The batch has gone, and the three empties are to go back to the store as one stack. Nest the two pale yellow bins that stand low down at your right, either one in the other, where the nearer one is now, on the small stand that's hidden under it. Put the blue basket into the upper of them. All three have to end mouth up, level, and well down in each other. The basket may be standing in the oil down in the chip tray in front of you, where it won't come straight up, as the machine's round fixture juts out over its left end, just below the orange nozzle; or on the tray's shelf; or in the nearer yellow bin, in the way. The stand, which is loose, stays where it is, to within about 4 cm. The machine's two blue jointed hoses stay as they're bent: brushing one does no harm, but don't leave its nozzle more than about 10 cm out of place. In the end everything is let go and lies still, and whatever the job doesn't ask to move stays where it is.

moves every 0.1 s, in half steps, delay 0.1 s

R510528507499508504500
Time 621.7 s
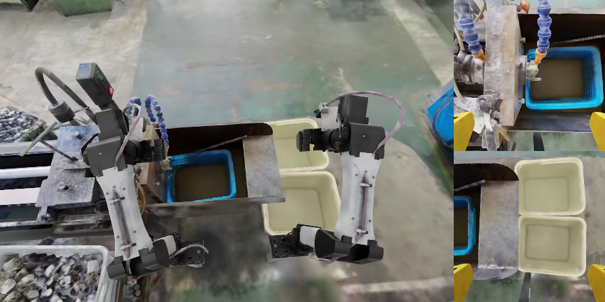C562 R566664340496587549600501506094 L429663333498586550600499507094

R518554516496518507500
R527570521495526509500
R521546513499522508500
R524546512499524508500
R526550519501526509500
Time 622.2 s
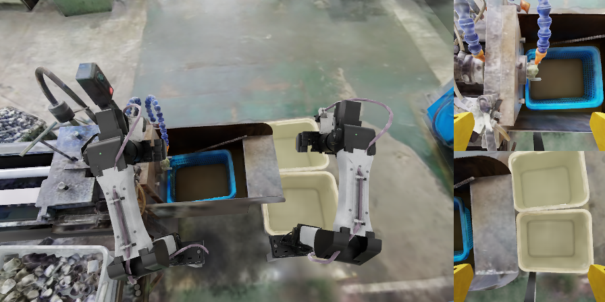C562 R570677344497589545600506496094 L429663333498586550600499507094

R529564520499530510500
R523546514499526508500
R525550514499526508500
R529558522499528508500
R533574521494532511500
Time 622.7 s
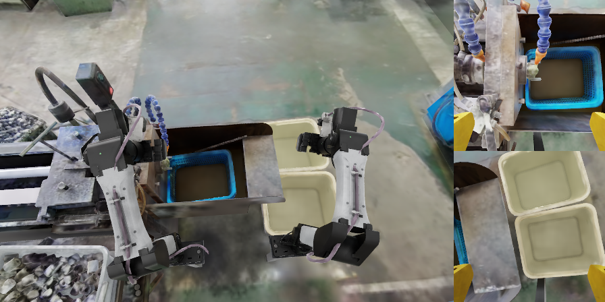C562 R574689347499589545598511481094 L429663333498586550600499507094

R525556514495526509500
R527556515495526509500
R529558522498528508500
R533574523495532509500
R525558514495526509500
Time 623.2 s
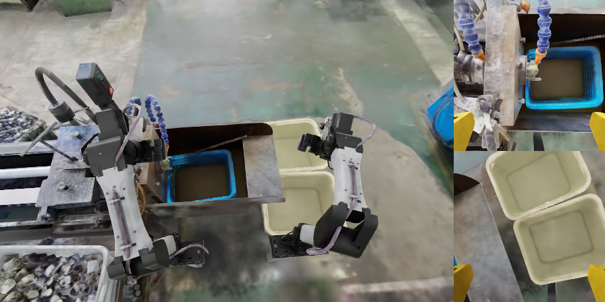C562 R579704351500591542593516466094 L429663333498586550600499507094

R527556515496526507500
R533558521498528508500
R535576522495532509500
R527560513494526506500
R527558513496528507500
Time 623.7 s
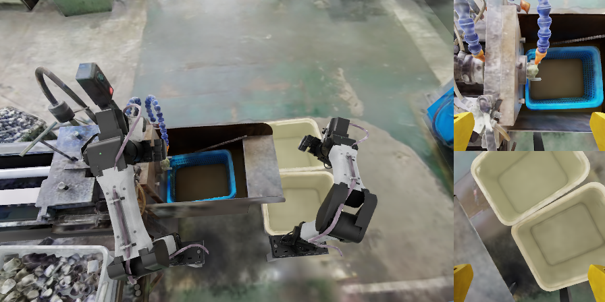C562 R583718355501593538585519452094 L429663333498586550600499507094

R533558521498530508500
R537574522495532509500
R528560511493526508500
R527558513494526506493
R533560521496530505493
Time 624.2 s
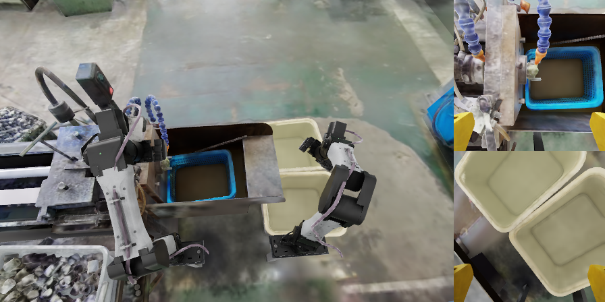C562 R587730358501594535576522439090 L429663333498586550600499507094

R538576525496532507500
R531556514496528507500
R533552517496528505490
R537552529500528506490
R544568535498532508500
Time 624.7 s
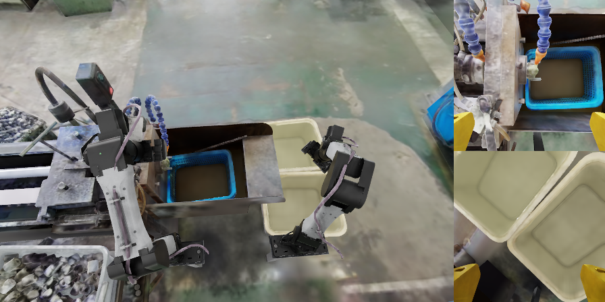C562 R591745361501595530565522427078 L429663333498586550600499507094

R538544533501526504500
R539536542503526503491
R545538550506528502491
R550556554503532503495
R540542538501528503500
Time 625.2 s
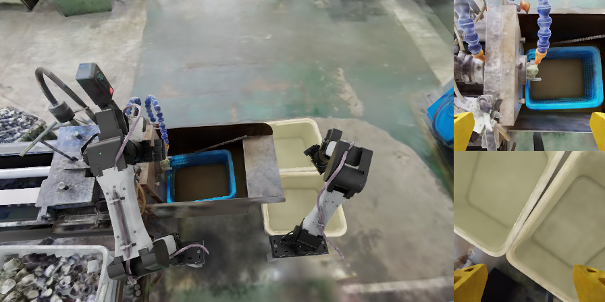C562 R596759364500597525551522417069 L429663333498586550600499507094

R540542538503528503490
R546544546505530504491
R551560550503532503500
R540546538501526503500
R540546540501526503490
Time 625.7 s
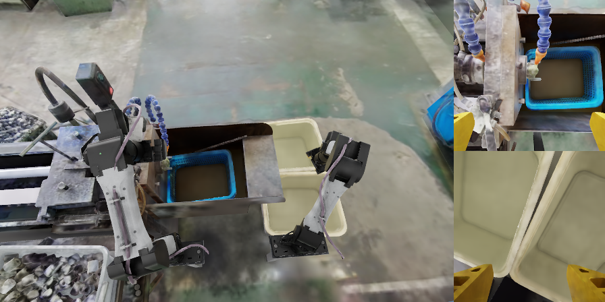C562 R600772368498598521536520409059 L429663333498586550600499507094

R546548546503528503490
R548558547503532505500
R538550531501526504500
R533542529501524504491
R532532533503522503491
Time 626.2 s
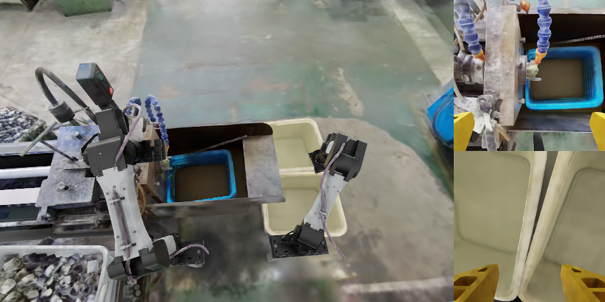C562 R605784373498598519523519405045 L429663333498586550600499507094

R532530533503520503495
R528528525501518503500
R525522520501516503500
R523518520501512503500
R523514520502512501500
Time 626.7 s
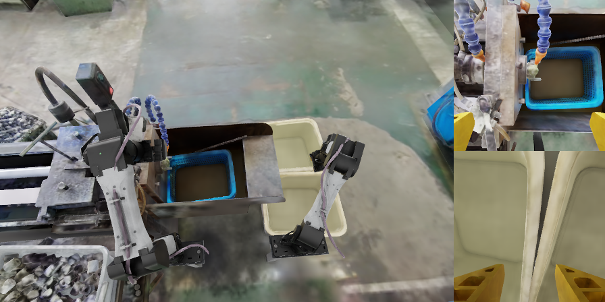C562 R608790375498598518514518403040 L429663333498586550600499507094

R522514522504510501500
R519514519502510501500
R520514517502510501500
R518510516502510501500
R517504514504508501500
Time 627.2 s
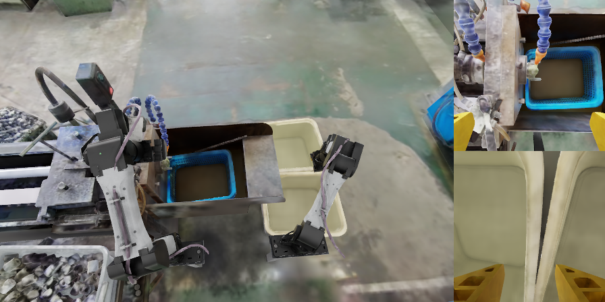C562 R609793377497598518510518402040 L429663333498586550600499507094

R517500514504506499500
R515500513
R514498515
R514498515
R513498512
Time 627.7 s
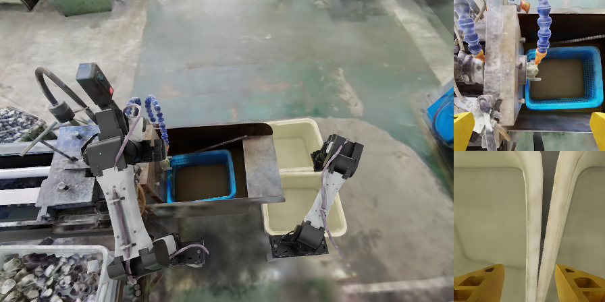C562 R610793377498598518508519402040 L429663333498586550600499507094

R506500506
R503502503
hold
hold
R501498503
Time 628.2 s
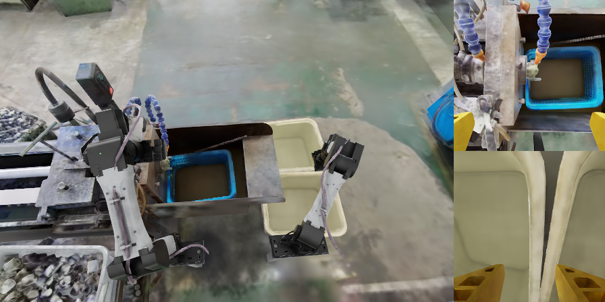C562 R611793378498598519507519402040 L429663333498586550600499507094

hold
R501528511
R503556518
R499554510
R494564506
R496562518
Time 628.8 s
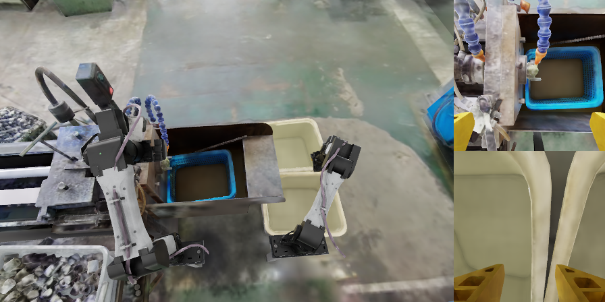C562 R612802380498598519507519402040 L429663333498586550600499507094

R498548520
R491546514
R491540516
R491528514
R486526510
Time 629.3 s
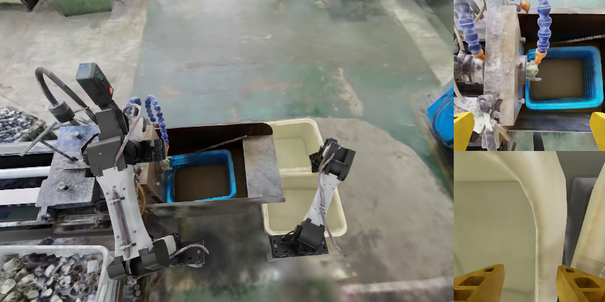C562 R614812384499598521506521402040 L429663333498586550600499507094

R484526512
R483524514
R479518506
R477516505
R479514508
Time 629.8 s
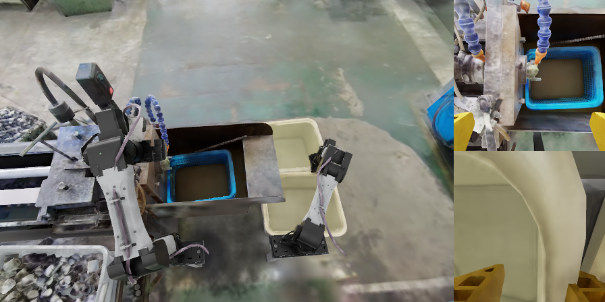C562 R615816386499598521505521402040 L429663333498586550600499507094

R479516508
R477518507
R477520505496496501500
R478514504
R479508502
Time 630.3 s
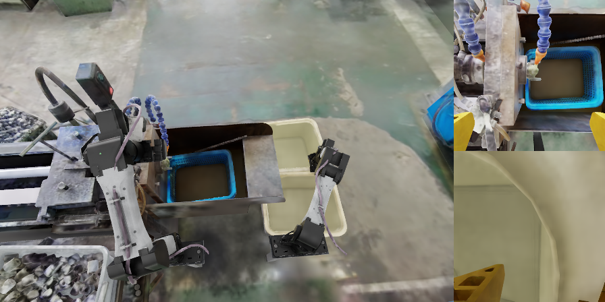C562 R614819387499598521505521402040 L429663333498586550600499507094

R480504502
R480502502
R479504500
R480504498496496501500
R482504498
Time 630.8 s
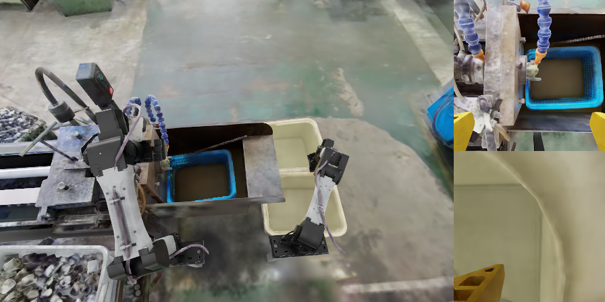C562 R613819388498598521506521402040 L429663333498586550600499507094

R490504497
R497502497
hold
hold
R501500498498500499460
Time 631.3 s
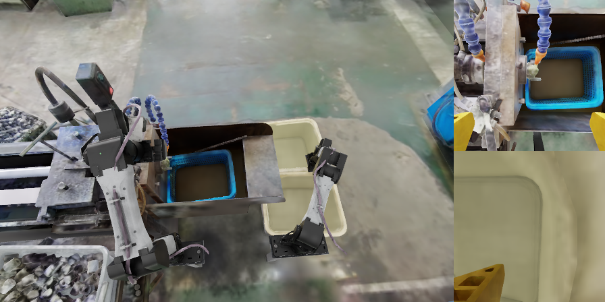C562 R612819388498598520507520402040 L429663333498586550600499507094

R501500498500500500460
R500498506502500501485
R504494508
R504494508
R504494508
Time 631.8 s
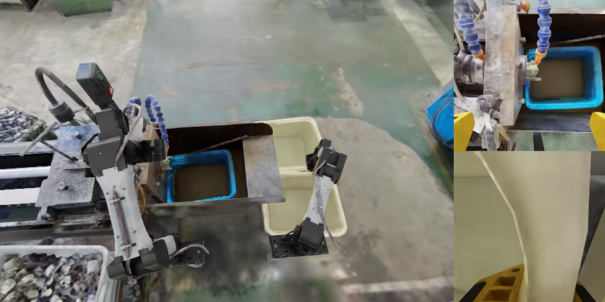C562 R611820386498598518507518402004 L429663333498586550600499507094

R510472516504506499496
R514452523504512501496
R517414526504514501496
R521376534504514499496
R524334537507512498496
R523350545513506498496
R523328560521504498496
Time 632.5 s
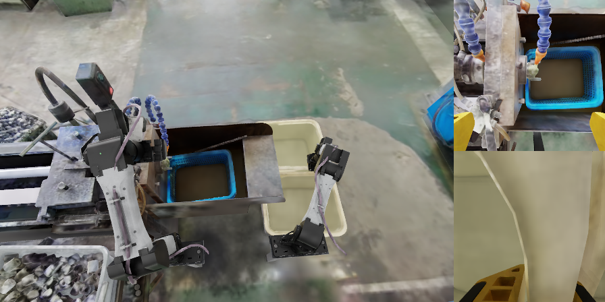C562 R612811382500600509501509400004 L429663333498586550600499507094

R518356562523502499496
R515334553521500500496
R514364548520500502496
R510340541518498502496
R510322535520498502496
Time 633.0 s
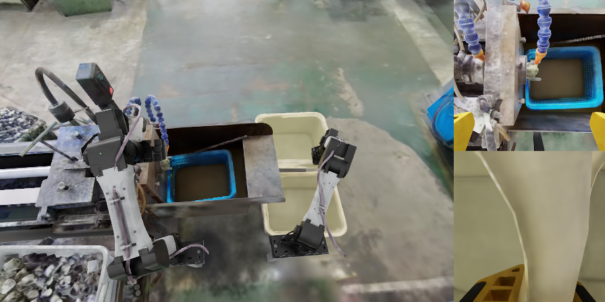C562 R613796384501599510500510401004 L429663333498586550600499507094

R509340532520498502496
R514324536525498500496
R515360538525498500496
R512382502520498502496
R511406472518498502496
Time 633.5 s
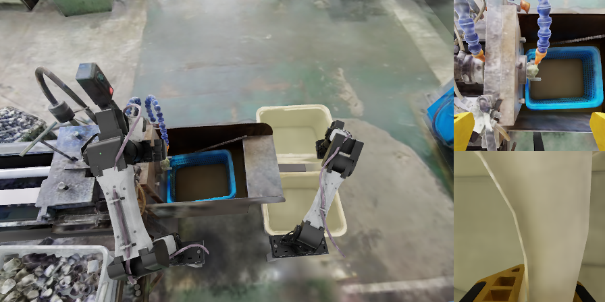C562 R613778384502599512500512401004 L429663333498586550600499507094

R509416444516498503496
R511422472518496504496
R513424479520496502496
R512428476525494500496
R508430456523494501496
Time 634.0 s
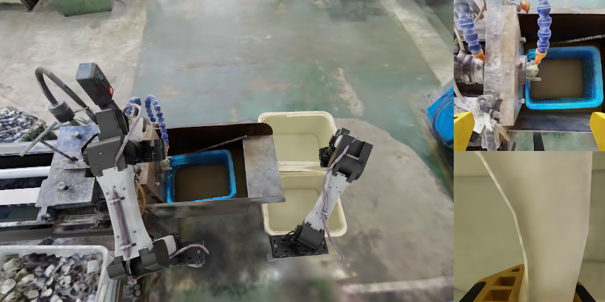C562 R613777368501600510498510400004 L429663333498586550600499507094

R507434471520494502496
R505442470520494504496
R504446468522494503496
R504444453522494503496
R505446472522494503496
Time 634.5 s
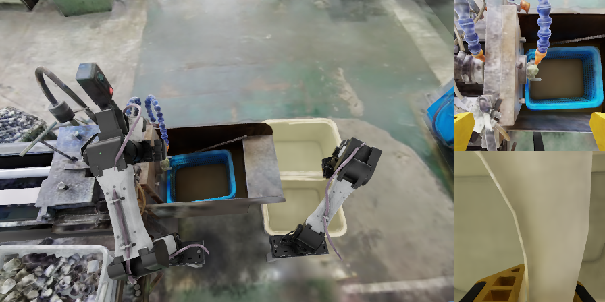C562 R614776353501600510498510400004 L429663333498586550600499507094

R505450472522494503496
R502452467522492503496
R501454450520492504496
R500456466520492504496
R499460468520492502496
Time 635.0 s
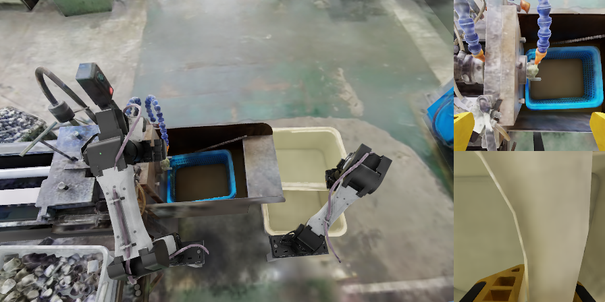C562 R615775338501600509497509400004 L429663333498586550600499507094

R499462464522492503496
R499462449522492503496
R500466466520492504496
R498468466520492504496
R497470461522490503496
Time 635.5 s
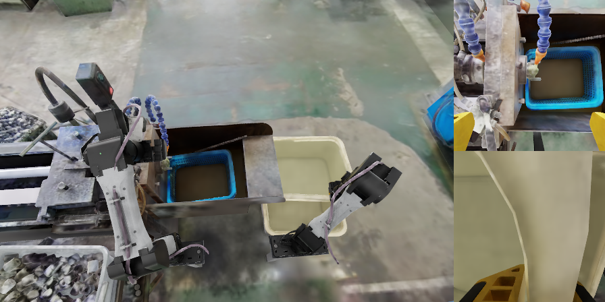C562 R615775325501600510497510401004 L429663333498586550600499507094

R496470446522492503496
R494472465520492502496
R494474467520490502496
R493476462520490502496
R493476450520490502496
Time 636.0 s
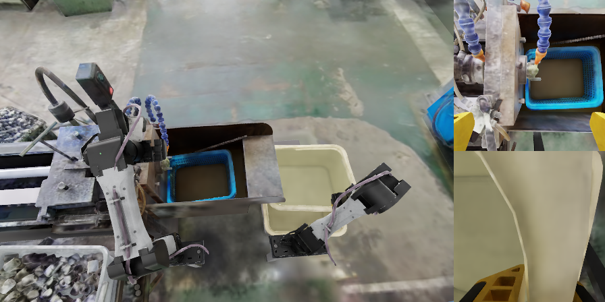C562 R616775311501599511496511401004 L429663333498586550600499507094

R494478465520490502496
R493478475520488502496
R493478483521488500496
R492478485523490501496
R490480491520492502496
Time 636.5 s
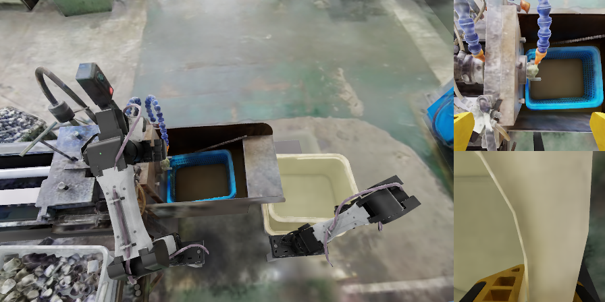C562 R616775299501599510497510401004 L429663333498586550600499507094

R490480499520492502496
R488480505522492503496
R487480507522492503496
R487480507523494501496
R487480508521494500496
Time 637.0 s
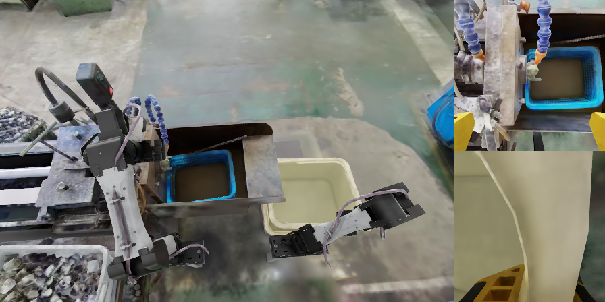C562 R617776294501599510498510401004 L429663333498586550600499507094

R487480508520494502496
R488480513520494502496
R488480517520496502496
R487480521520496502496
R486480523520496502496
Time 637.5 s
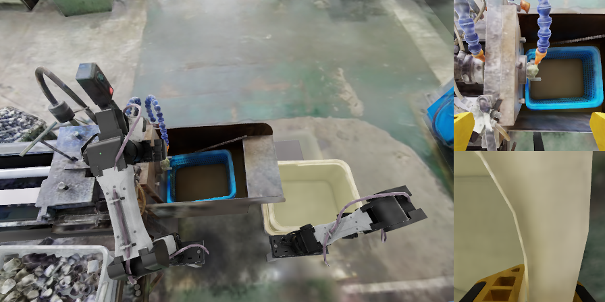C562 R617776292501599511499511401004 L429663333498586550600499507094

R486480523520496502496
R486480523520498502496
R488484524520498502496
R490490520516498503496
R491494516513498504496
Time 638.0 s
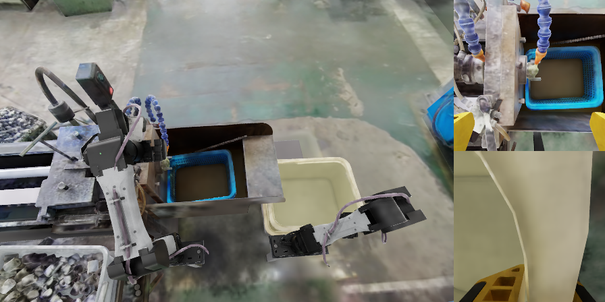C562 R616773293501599516500516401004 L429663333498586550600499507094

R492496512508498502496
R496498507
R497500503
hold
hold
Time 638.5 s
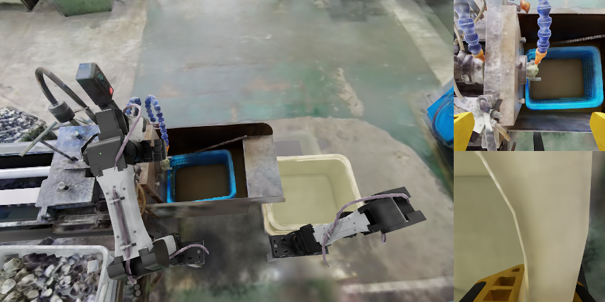C562 R615773295500598520501520402004 L429663333498586550600499507094

hold
R502526492497500501496
R505552485495500503496
R501580484494500505496
R496594486494500506496
R502580492
R508580494
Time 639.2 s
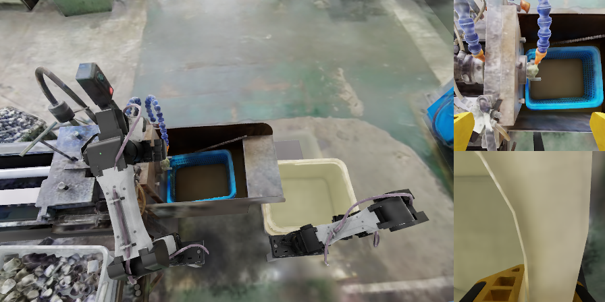C562 R614786294498598519501519402004 L429663333498586550600499507094

R512578495
R508578494
R499556491
R495548490
R499546491
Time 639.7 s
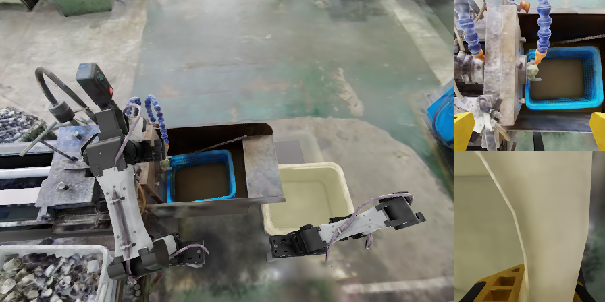C562 R616797294499598519501519402004 L429663333498586550600499507094

R502548492
R499542491
R497538491
R495534490
R495534490
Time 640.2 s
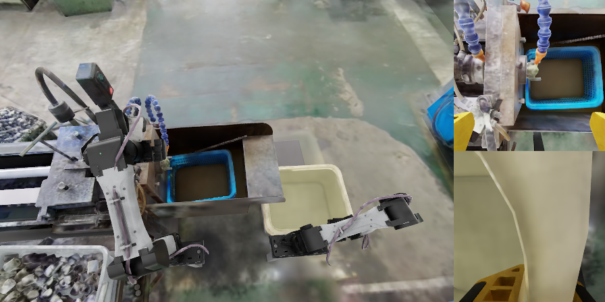C562 R616803294499598519501519402004 L429663333498586550600499507094

R497534491
R497534491
R495528490
R495522490
R496518492
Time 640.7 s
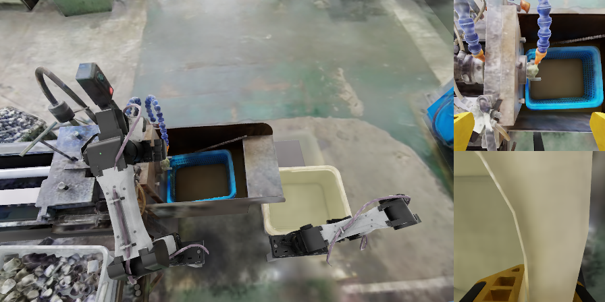C562 R616805294499598519501519402004 L429663333498586550600499507094

R496518492
R497518491
R496514492
R498508493
R499504496
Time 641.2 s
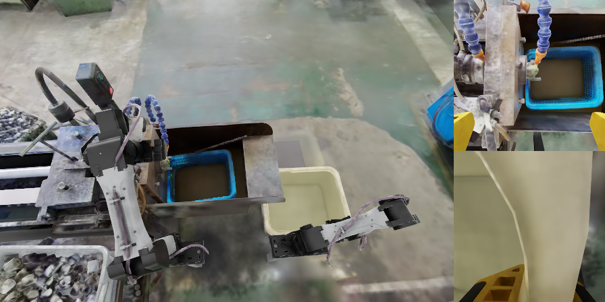C562 R616807293499598518501518402004 L429663333498586550600499507094

R499502496
hold
hold
hold
hold
R498500499500500500540
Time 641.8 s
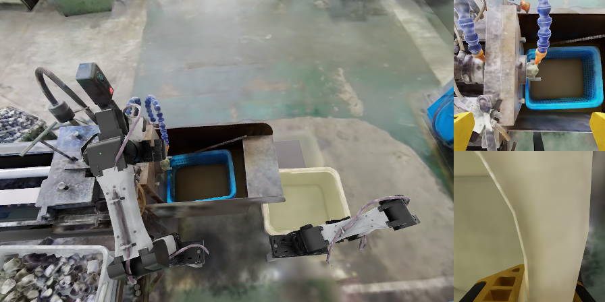C562 R616808293499598518500518402004 L429663333498586550600499507094

R498500499500500500540
R500502494496500499528
R502504486490500499505
R503504484490500499500
R503504484490500497500
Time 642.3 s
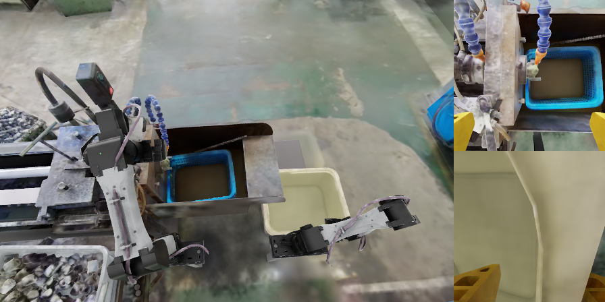C562 R615807295498597523500523403047 L429663333498586550600499507094

R502504486490500497500
R501502490492500499500
R498454485
R498406480
R498368499500492494500
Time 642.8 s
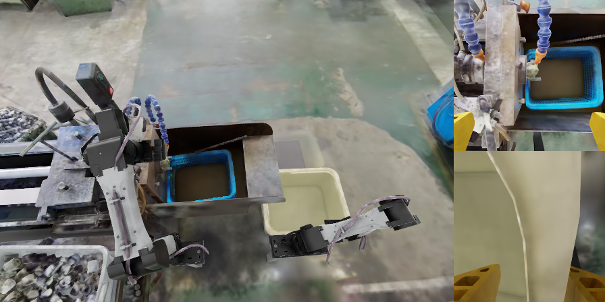C562 R612802291494598517499517401047 L429663333498586550600499507094

R501358523502484488500
R479374554502470488500
R453390577501460492500
R439402588502458494500
R438404590502460494500
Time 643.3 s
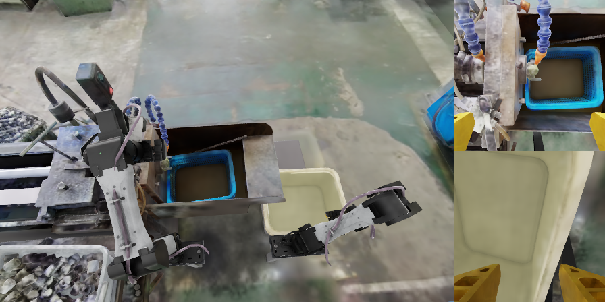C562 R606777301495599515521516404047 L429663333498586550600499507094

R440404590501464492500
R440404590501466492500
R440406590501466492500
R449404595503468490500
R456398606508466488500
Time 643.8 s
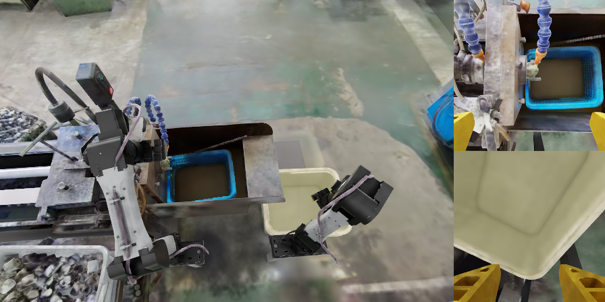C562 R591759316491599508550512414047 L429663333498586550600499507094

R455394610510466488500
R442400605507466490500
R430404602507464492500
R427422586509468492500
R431436573511472493500
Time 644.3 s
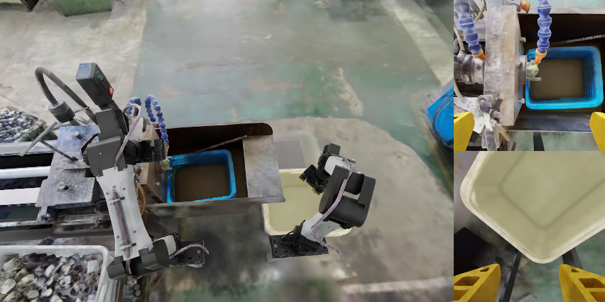C562 R577742334493600506573510432047 L429663333498586550600499507094

R431446558508476494500
R451456543506484495500
R446462539508484496500
R434470536505482497500
R415472536503476497500
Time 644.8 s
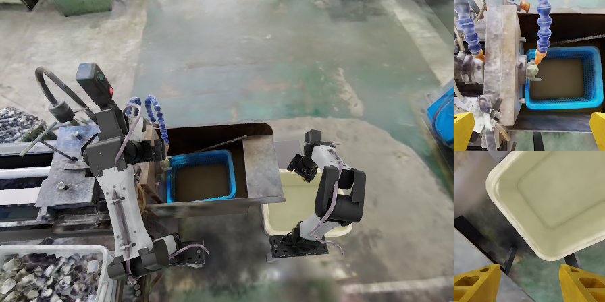C562 R565736341494600506583508446047 L429663333498586550600499507094

R435476532503484499500
R435482528503484499500
R429486526501484498500
R411486524501478498500
R431488520503484499500
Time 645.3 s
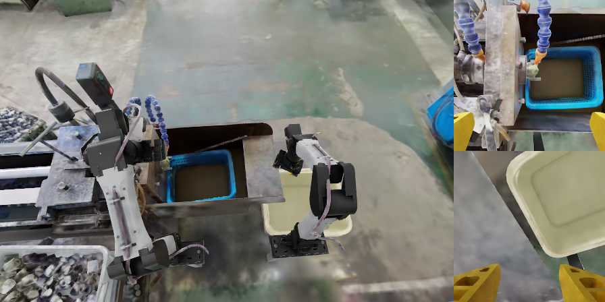C562 R550734345495600504591506460047 L429663333498586550600499507094

R430486522503484499500
R426486523501484498500
R410486526501478498500
R428486521503484499500
R429486519503484499500
